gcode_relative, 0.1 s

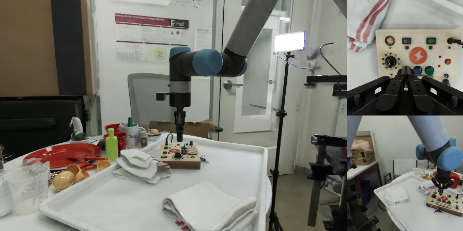R 533 -167 100, 0 0 -100, 36 -93 0, 1. Camera 270 493 296, 39 -90 -17, -92 -40 0

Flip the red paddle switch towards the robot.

G91 G1 X0.9 Y0.6 Z-5.0 A0.0 B0.0 C0.0 S0.0
